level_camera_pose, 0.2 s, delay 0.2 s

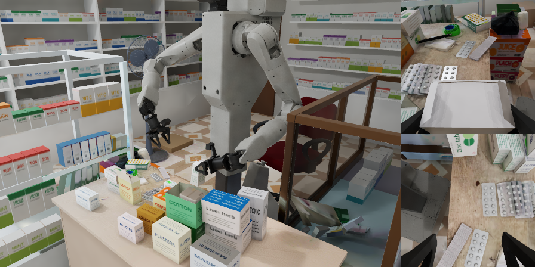R -192 607 1506, 46 80 -38, -63 -1 -78, 68. L 2 672 1369, -77 38 51, 58 7 81, 69. Base. Head 0 66. Camera 813, 0 34 94, 100 0 0
R452652626546580462437499422068 L500668592423538551558507581069 B500500500 E500500

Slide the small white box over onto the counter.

R444653635543583464436500423068 L498668594429551548560508580066
